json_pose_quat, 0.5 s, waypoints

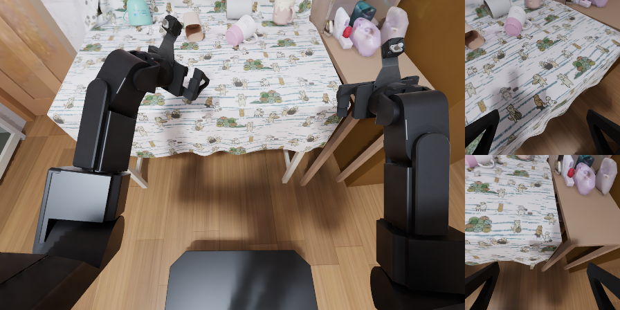R 578 -274 169, 82 -10 -56, -1 -99 16, 99. L 649 133 169, 68 -46 -57, -58 -81 -3, 99. Base. Camera 218 27 515, 49 0 -87, -1 -100 -1
{"right": {"position": [0.578, -0.274, 0.169], "rotation": [0.075, 0.882, 0.034, 0.464], "gripper": 0.099}, "left": {"position": [0.649, 0.133, 0.169], "rotation": [0.128, 0.842, -0.278, 0.444], "gripper": 0.099}, "base": [0.000, 0.000, 0.000]}

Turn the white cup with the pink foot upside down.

{"right": {"rotation": [0.073, 0.886, 0.032, 0.456]}, "left": {"rotation": [0.123, 0.842, -0.274, 0.448]}, "base": [0.025, -0.004, 0.000]}
